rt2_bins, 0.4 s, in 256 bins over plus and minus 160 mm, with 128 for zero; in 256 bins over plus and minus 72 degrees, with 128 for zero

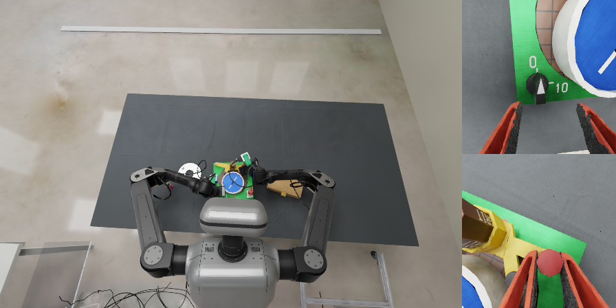R 452 -58 99, 52 26 -81, 45 -89 0, 20. L 288 84 113, 11 -20 -97, 6 -98 21, 50. Camera 78 5 1225, 37 1 -93, 3 -100 0

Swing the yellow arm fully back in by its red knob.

0 123 129 128 128 128 126 218 128 128 128 128 128 128 123
